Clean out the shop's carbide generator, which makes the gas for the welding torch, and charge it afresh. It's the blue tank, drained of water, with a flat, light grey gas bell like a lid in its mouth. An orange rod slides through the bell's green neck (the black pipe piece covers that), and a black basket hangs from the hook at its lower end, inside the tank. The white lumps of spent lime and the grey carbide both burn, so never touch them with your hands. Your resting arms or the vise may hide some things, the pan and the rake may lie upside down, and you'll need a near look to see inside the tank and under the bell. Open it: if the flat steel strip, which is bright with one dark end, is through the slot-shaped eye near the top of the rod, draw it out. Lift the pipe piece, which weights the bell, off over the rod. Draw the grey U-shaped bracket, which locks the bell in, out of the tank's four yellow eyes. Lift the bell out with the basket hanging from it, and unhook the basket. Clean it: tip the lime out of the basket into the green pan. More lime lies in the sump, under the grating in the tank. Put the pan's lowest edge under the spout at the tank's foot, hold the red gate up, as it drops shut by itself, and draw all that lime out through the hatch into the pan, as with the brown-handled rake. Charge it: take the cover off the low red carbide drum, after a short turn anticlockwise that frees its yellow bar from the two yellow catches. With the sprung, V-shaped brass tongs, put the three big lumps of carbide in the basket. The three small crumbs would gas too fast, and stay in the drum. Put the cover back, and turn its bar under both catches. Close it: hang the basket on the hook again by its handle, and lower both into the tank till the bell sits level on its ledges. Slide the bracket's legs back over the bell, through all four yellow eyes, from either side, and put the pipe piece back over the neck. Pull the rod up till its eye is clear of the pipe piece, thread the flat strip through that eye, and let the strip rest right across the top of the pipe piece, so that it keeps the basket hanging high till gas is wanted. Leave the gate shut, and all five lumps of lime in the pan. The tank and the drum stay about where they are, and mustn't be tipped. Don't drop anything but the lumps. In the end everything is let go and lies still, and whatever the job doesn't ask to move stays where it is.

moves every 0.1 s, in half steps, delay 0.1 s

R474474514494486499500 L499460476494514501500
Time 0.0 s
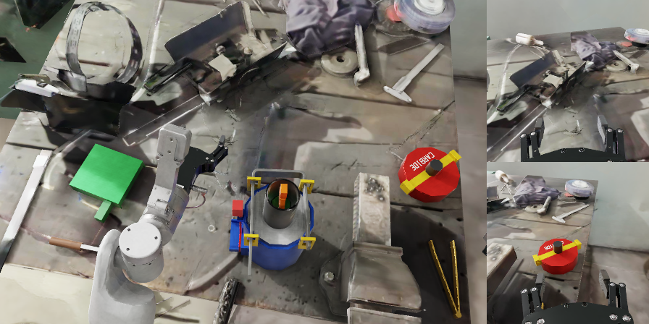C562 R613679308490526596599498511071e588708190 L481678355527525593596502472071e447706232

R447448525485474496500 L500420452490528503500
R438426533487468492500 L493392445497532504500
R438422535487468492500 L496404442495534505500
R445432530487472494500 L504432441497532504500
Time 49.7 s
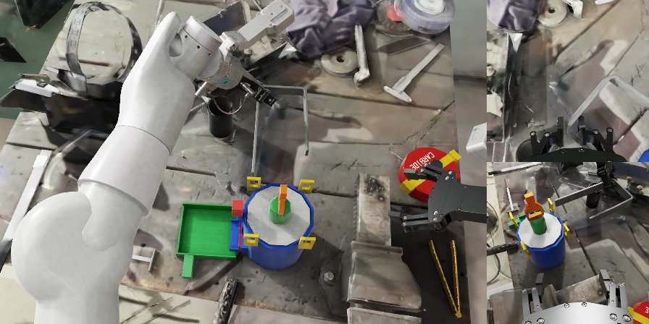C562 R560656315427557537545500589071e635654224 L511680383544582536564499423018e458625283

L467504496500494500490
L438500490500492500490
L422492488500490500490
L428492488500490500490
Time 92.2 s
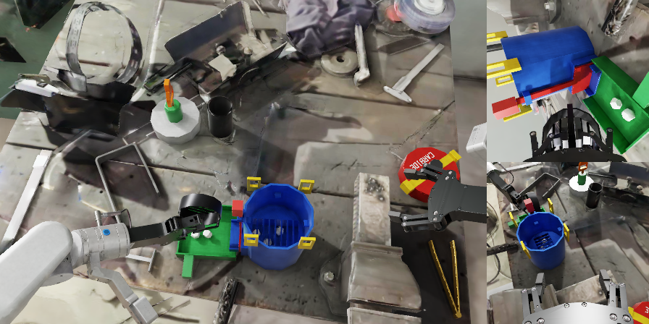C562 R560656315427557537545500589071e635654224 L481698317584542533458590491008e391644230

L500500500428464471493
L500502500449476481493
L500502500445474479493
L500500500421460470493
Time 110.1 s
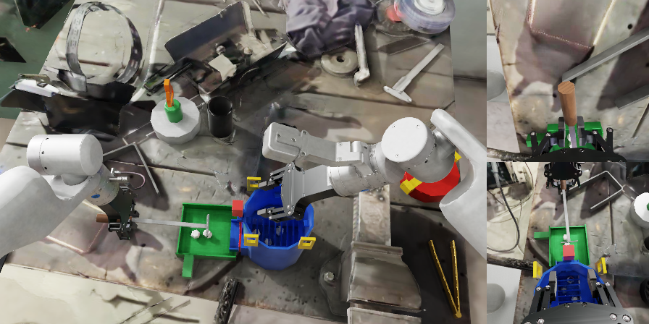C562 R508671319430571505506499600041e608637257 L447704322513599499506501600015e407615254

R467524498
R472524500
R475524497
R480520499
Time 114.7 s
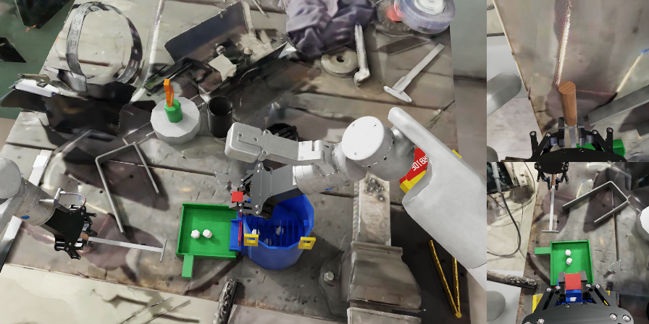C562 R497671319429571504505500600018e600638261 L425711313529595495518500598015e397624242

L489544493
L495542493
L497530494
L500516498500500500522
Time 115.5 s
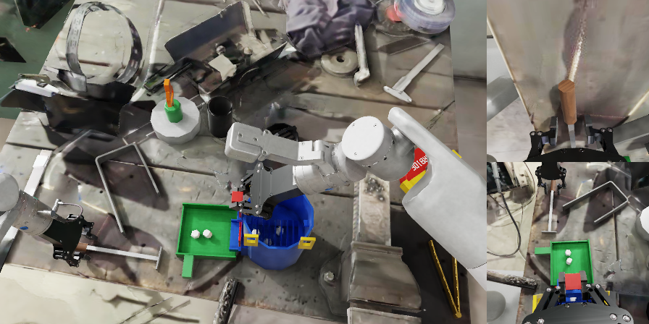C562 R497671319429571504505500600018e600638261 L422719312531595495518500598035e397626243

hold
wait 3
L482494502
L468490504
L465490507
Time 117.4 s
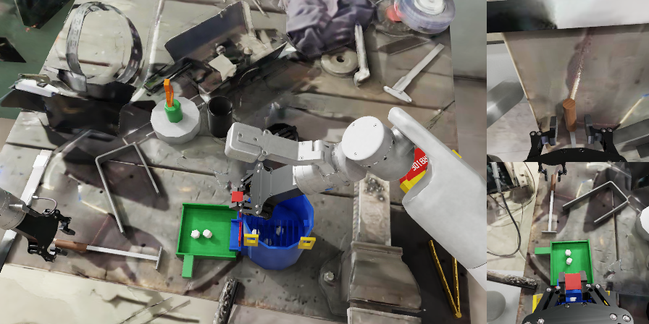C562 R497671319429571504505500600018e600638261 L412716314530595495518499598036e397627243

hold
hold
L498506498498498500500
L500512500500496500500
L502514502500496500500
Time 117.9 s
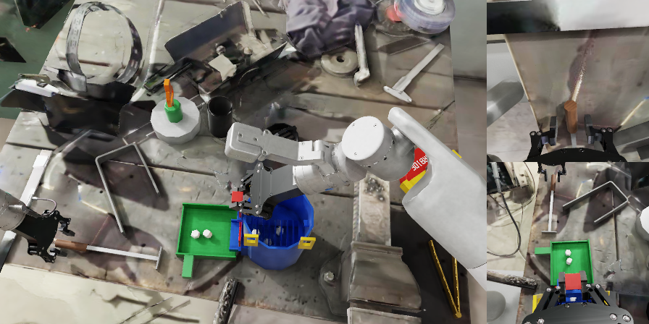C562 R497671319429571504505500600018e600638261 L411717314531595495517500599036e397628243

L504516499500496500500
L504514497
L504506497
hold
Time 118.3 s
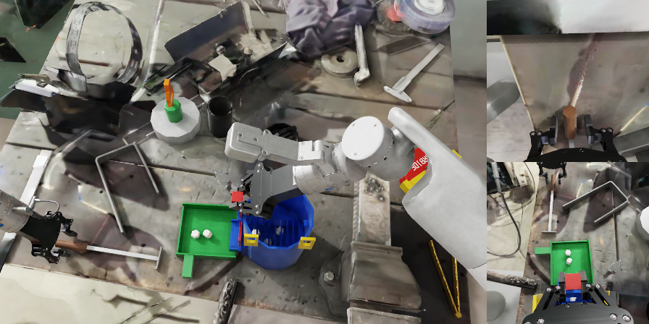C562 R497671319429571504505500600018e600638261 L412719314531595496515500599036e397628243

L500502500500500500464
L500502500500500500464
L500502500500500500477
L500500500500500500486
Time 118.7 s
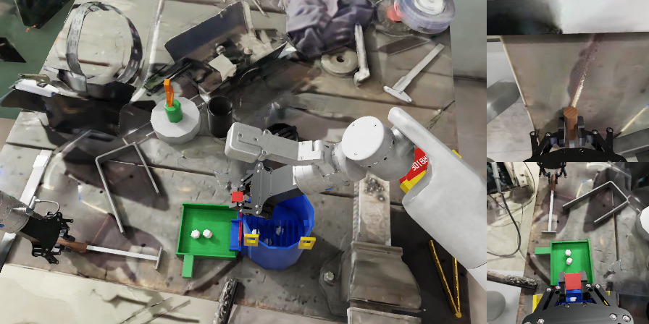C562 R497671319429571504505500600018e600638261 L412719314531595496515500599015e397628243

L500500500498500500486
L500500500498500500486
hold
hold
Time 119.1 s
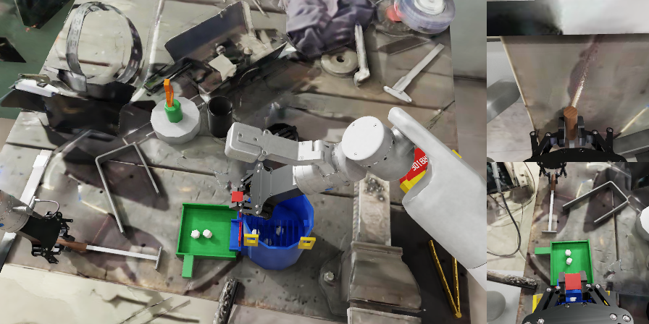C562 R497671319429571504505500600018e600638261 L412719314531595495514500599015e397628243

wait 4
L504470499
L508442501
L540430527505496507490
L567434545506492513490
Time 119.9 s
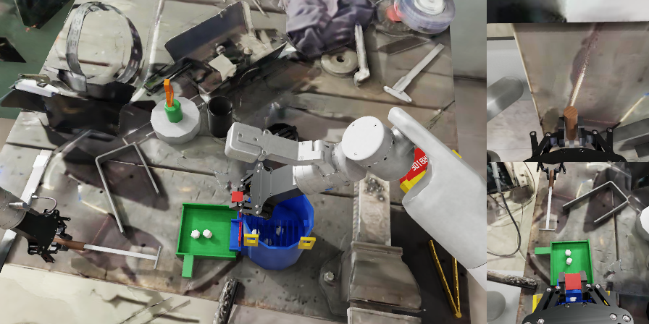C562 R497671319429571504505500600018e600638261 L413713314529596494513502599015e397626243

L580450538506496513490
L576470524503498510490
L573480514503498508490
L571482515503498508490
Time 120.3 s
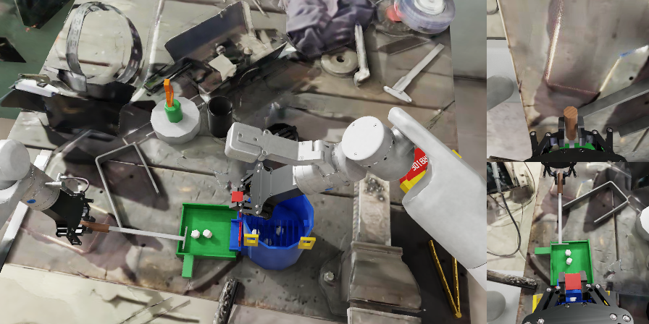C562 R497671319429571504505500600018e600638261 L427705320521598497509501600015e400620246

L564486510503498506490
L553488507503498506490
L543490504
L535490507500500502490
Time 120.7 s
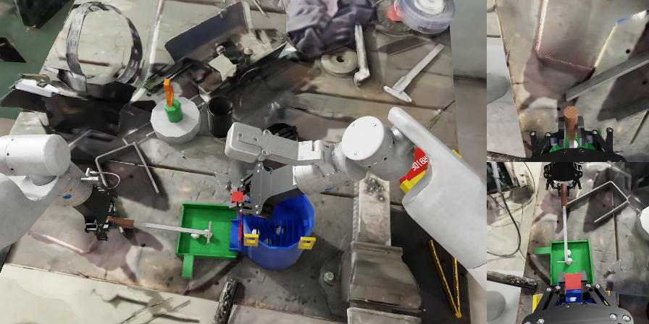C562 R497671319429571504505500600018e600638261 L439703321516599498506500600015e404617250

L519494506
L514500502
L516504502502498502490
L520504501
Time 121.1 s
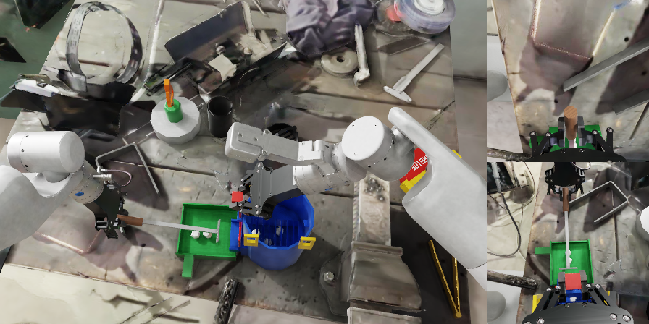C562 R497671319429571504505500600018e600638261 L442703322515599499506501600015e405615252

L518502500
L516502500500500502490
L516504502
L514502502
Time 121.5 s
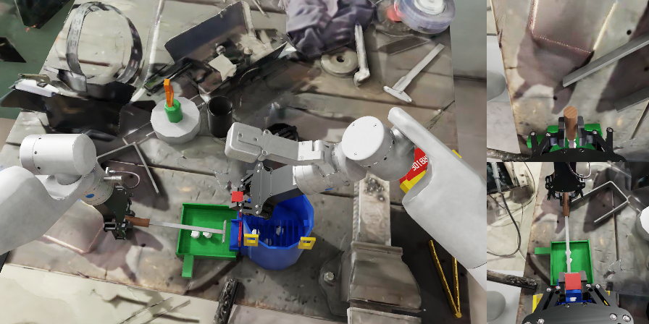C562 R497671319429571504505500600018e600638261 L446704322514599499505500600015e407615253

L508500501
L504498501
L504498501
L504498501
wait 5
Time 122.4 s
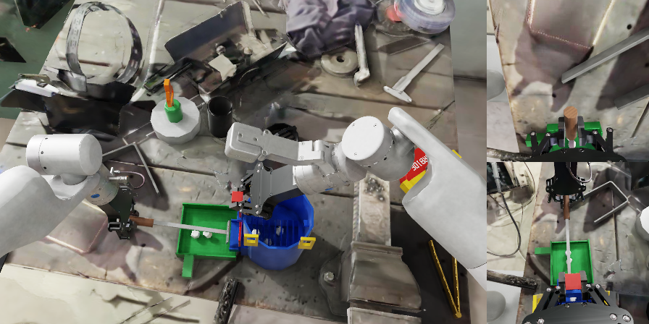C562 R497671319429571504505500600018e600638261 L447704322514599499506500600015e407615254

L520508499500500498490
L542514498499500494490
L550522497498502488490
L546526498500502486490
L546528496498500484490
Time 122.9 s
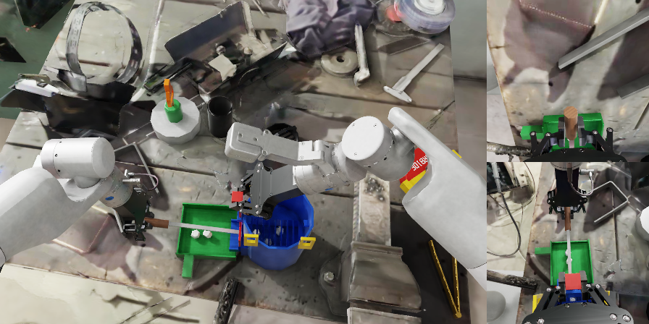C562 R497671319429571504505500600018e600638261 L455707322520598499506500600015e409616256

L548524494498500484490
L548520496498500488490
L554514495499500492490
L534506495
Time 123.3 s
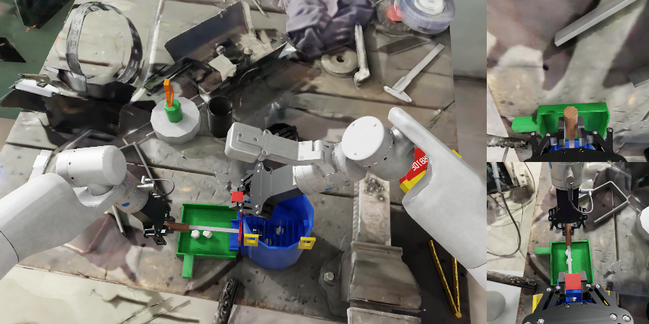C562 R497671319429571504505500600018e600638261 L465711321529596498505500600015e409619259

L529502494
L534502495e505510509
L536502495e505512509
L520502495
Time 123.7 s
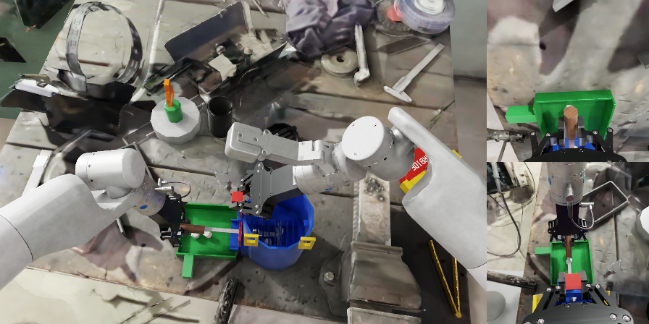C562 R497671319429571504505500600018e600638261 L472712320530595498505500600015e411620261

L516502498500498498490
L518502498
L518502498
L516500498
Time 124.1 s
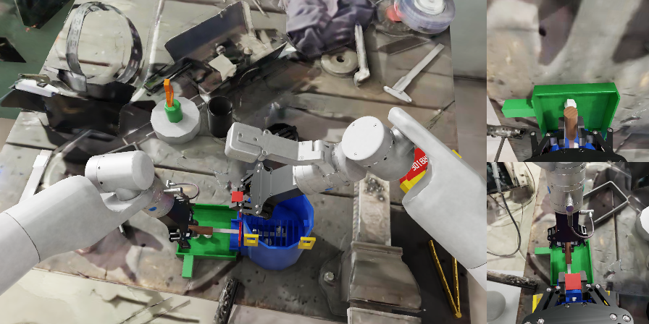C562 R497671319429571504505500600018e600638261 L476712320531595498504500600015e412621262

L514500498
L514500498
L514500498
L510500497
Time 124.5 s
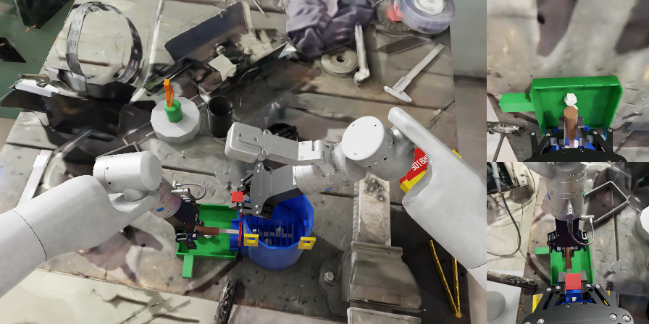C562 R497671319429571504505500600018e600638261 L479712320531595498504500600016e413620263

L504502497
hold
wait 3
L502494498501498508490
L503488494500496516490
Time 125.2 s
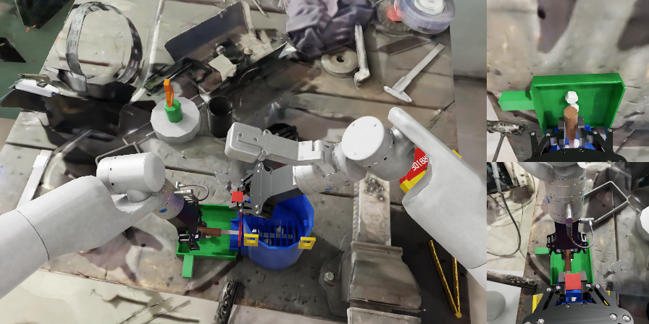C562 R497671319429571504505500600018e600638261 L480712319530595498504500600016e414620264

L505482493501496520490
L505484493501496520490
L503490496502498512490
L502496500
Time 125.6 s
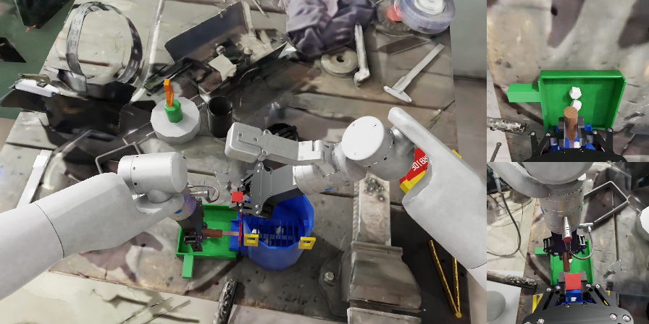C562 R497671319429571504505500600018e600638261 L481709318518598500501500600016e418616266

L486492500501498506490
L471486498499498510490
L465482495499494510490
L466482490500492512490
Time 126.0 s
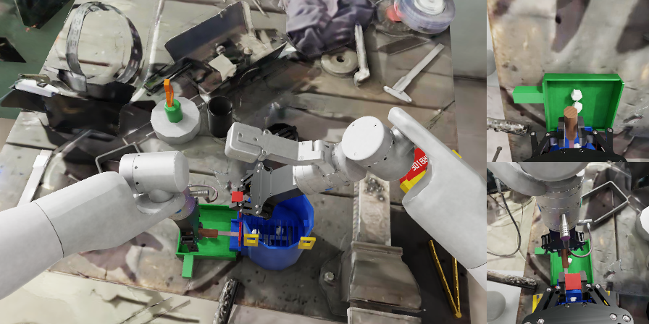C562 R497671319429571504505500600018e600638261 L478708317513599500499501600016e418614265

L470480486500488512490
L473480481502486512490
L470484484501490508490
L462486491499492506490
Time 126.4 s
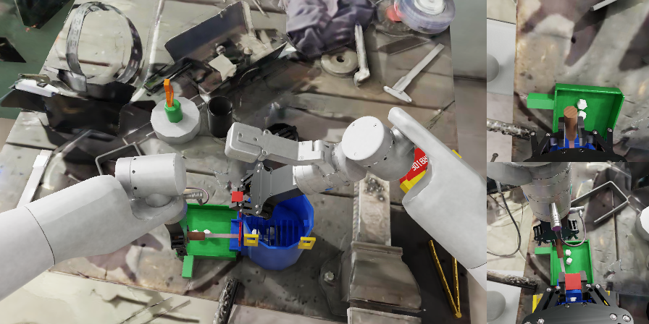C562 R497671319429571504505500600018e600638261 L472704314504600500491500600016e417611263

L456490500499496506490
L454492504
L452496506
L451496509502500500490
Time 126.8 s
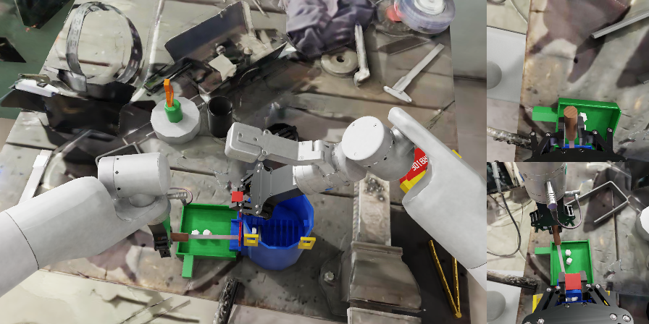C562 R497671319429571504505500600018e600638261 L464703313501600499490501599016e414610259

L451498509
L453498508500502500490
L453498508
L457498508
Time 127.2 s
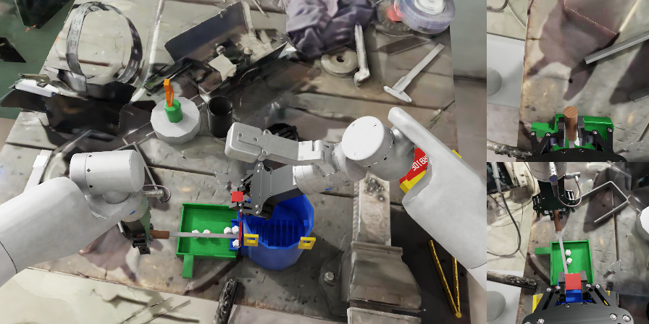C562 R497671319429571504505500600018e600638261 L454703315501600500492500600016e410611255

L471498506500500500490
L486498504
L494498503
L489490508502504498490
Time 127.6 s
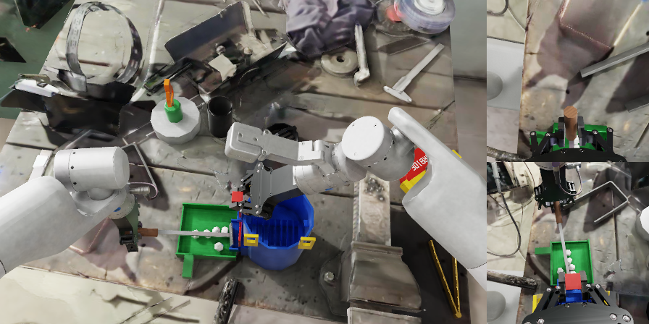C562 R497671319429571504505500600018e600638261 L450703315501600500492501600016e409611254

L482482513501508494490
L480478517501508492490
L478478517501508494490e497492490
L487486512e501490496
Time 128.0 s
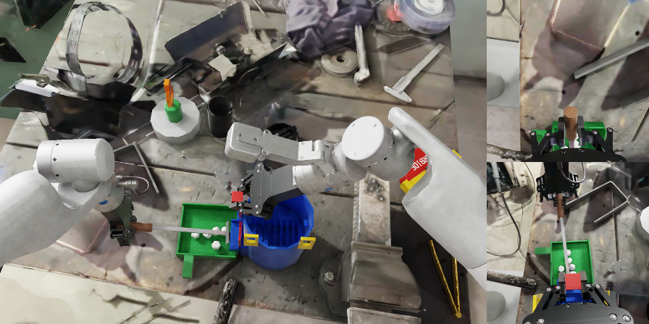C562 R497671319429571504505500600018e600638261 L447699318505600500498500600016e408611252

L495494505
hold
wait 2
R500512500 L470506502499504494490
R500526500 L442514504498508488490
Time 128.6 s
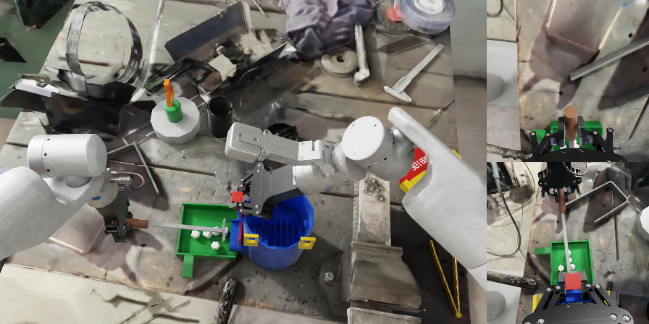C562 R497671319429571504505500600018e600638261 L445698319507600500500500600016e407611251

R500534500 L426518502500506486490
R500522498 L456512500501502492490
R500522498 L456512500499502492490
R500528500 L444514502498508488490
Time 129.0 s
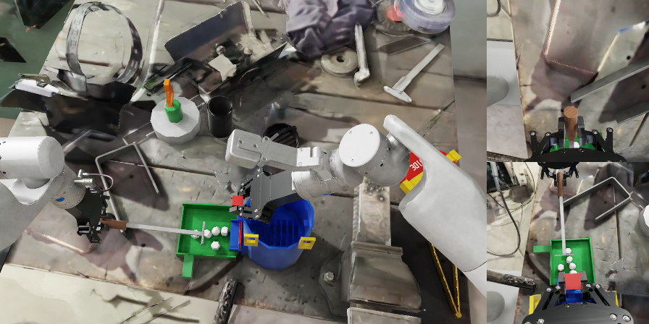C562 R497676319429571504505500600018e600640261 L434701319514599499505500600016e402615247

R500536500 L425524500498506486490
R500524498 L453516498499502492490e487528492
R500510498500500500523 L460524487499502492490e484528486
R500502500500500500523 L455532480498506488490
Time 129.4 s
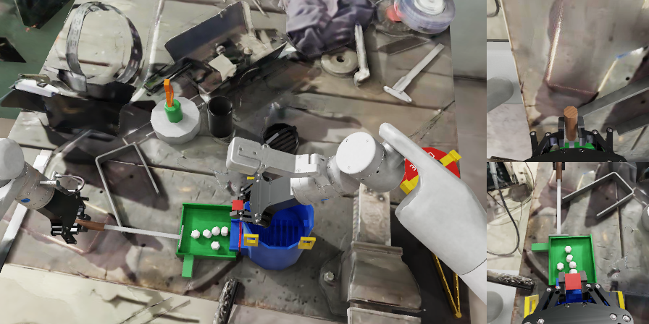C562 R497680319429571504505500600019e601643261 L423704319522598498510500599016e399620245

R500502500500500500520 L444538475496504488490
R500502498500500500505 L463526483497502492490
L478528487497500494490
L483532490
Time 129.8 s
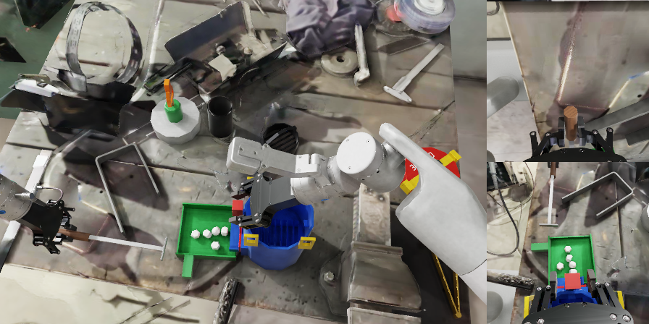C562 R497680319429571504505500600040e601643261 L415709316528596496514500599016e397624242

L482532488500500498490
L487526490e493520495
L489522491499500496490e496520497
L494514497
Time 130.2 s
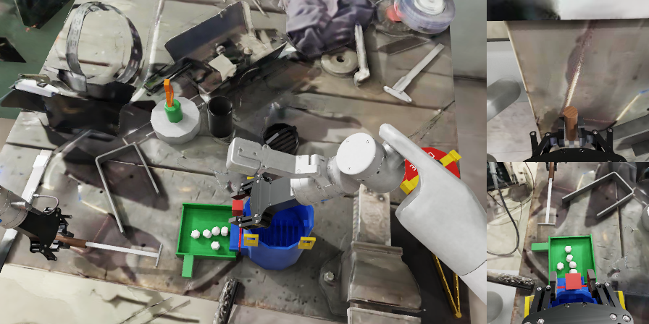C562 R497681319429571504505500600040e601643261 L412715314530595496515500599016e397626242

L496512497
L500512498
L500514500
L500516498
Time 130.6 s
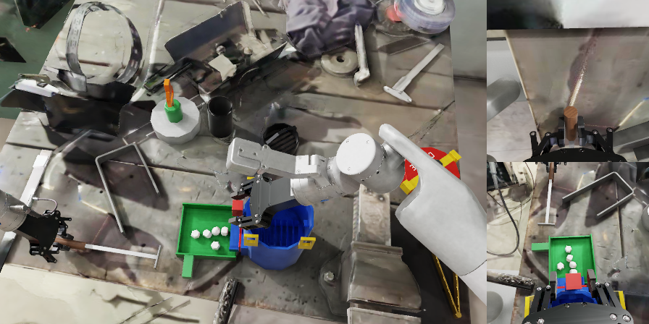C562 R497681319429571504505500600040e601643261 L412717314531595496514500599016e396628242

L500516498
L500510498498500500522
L500504500498500500522
L500502500500500502518
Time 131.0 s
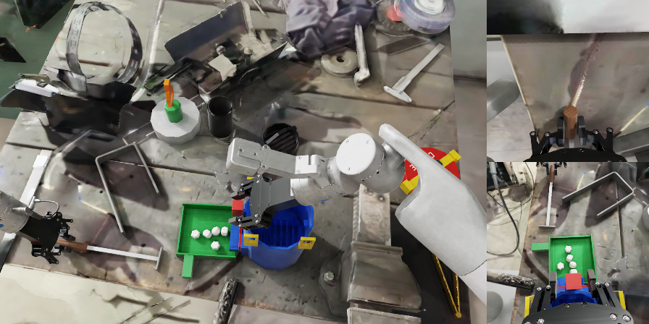C562 R497681319429571504505500600040e601643261 L412719314531595496514500599025e397628243

L500502498500500500505
hold
hold
hold
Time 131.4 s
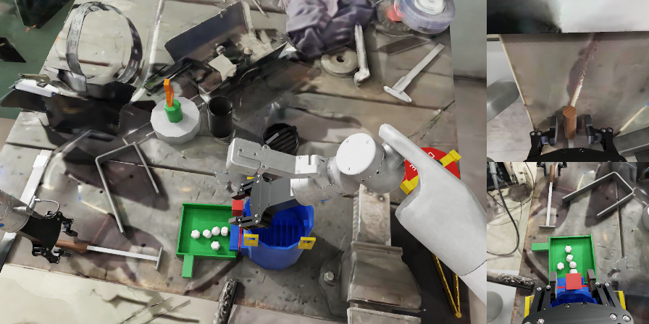C562 R497681319429571504505500600040e601642260 L412719314531595496514499599036e397628243

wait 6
R528462500 L511462505
R556424498500502500500 L519424507500498498500
R572432508502514500509 L540428527507492493500
R572462510502522500509 L551454535509488489500
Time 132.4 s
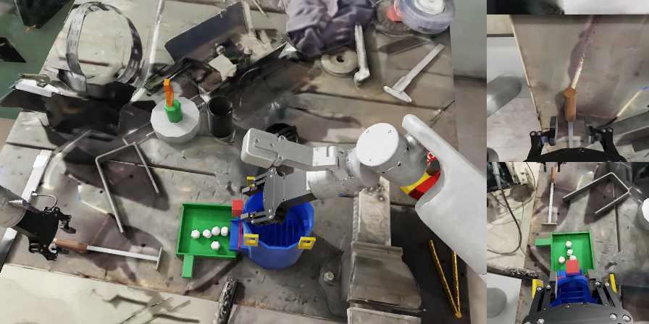C562 R504673318430571505507501600041e606639258 L414711315532595496512500599036e396627242

R572482508500524500506 L553470533506488487500
R572486508500526500500 L555474535506486487500
R574490508500528500500 L559476536506486487500
R567492505500526500500 L555480533505488489500
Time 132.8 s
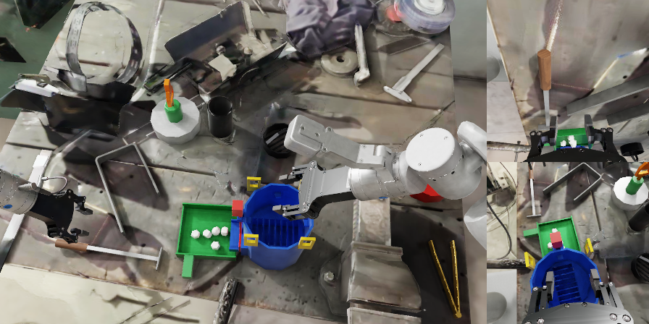C562 R518668320432571518525500597048e616639251 L425705322541591504501495600036e397626242

R568494507500524500500 L553482533505486489500e501510508
R572492506500526500500 L557480535504486487500e501512506
R570492507498526498500 L557482531504486485500
R568494507498526498500 L557482531504486487500
